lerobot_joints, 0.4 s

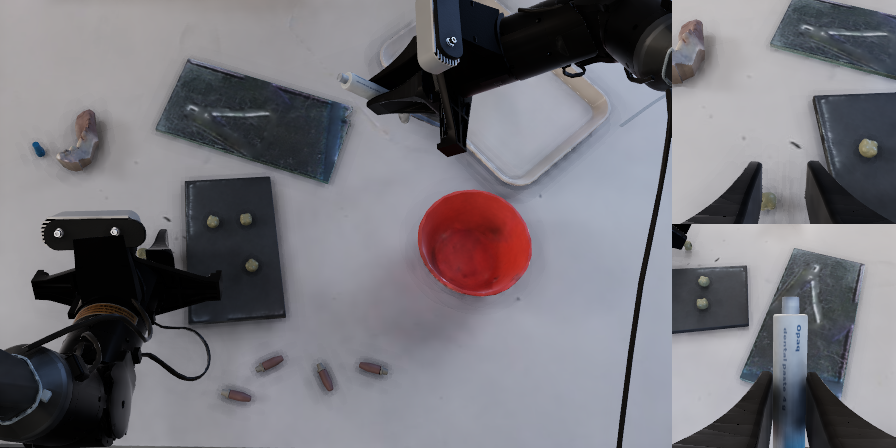R joints 0 122 -84 59 65 -116, 408 -67 114, 2 77 -63, 100 0 4, 16. L joints -61 104 -18 -60 -49 2, 271 157 38, 80 -1 -60, 2 -100 4, 24. Camera 4 8 704, 41 -5 -91, 2 -100 6
{"right_j1.pos": 0.1, "right_j2.pos": 121.7, "right_j3.pos": -84.3, "right_j4.pos": 59.2, "right_j5.pos": 64.5, "right_j6.pos": -115.7, "right_grip.pos": 16, "left_j1.pos": -60.6, "left_j2.pos": 104.1, "left_j3.pos": -18.2, "left_j4.pos": -60.0, "left_j5.pos": -49.2, "left_j6.pos": 1.9, "left_grip.pos": 24}

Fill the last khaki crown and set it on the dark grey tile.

{"right_j1.pos": 0.1, "right_j2.pos": 121.7, "right_j3.pos": -84.3, "right_j4.pos": 59.2, "right_j5.pos": 64.5, "right_j6.pos": -115.7, "right_grip.pos": 0, "left_j1.pos": -67.9, "left_j2.pos": 112.8, "left_j3.pos": -19.6, "left_j4.pos": -70.3, "left_j5.pos": -60.7, "left_j6.pos": -1.9, "left_grip.pos": 24}
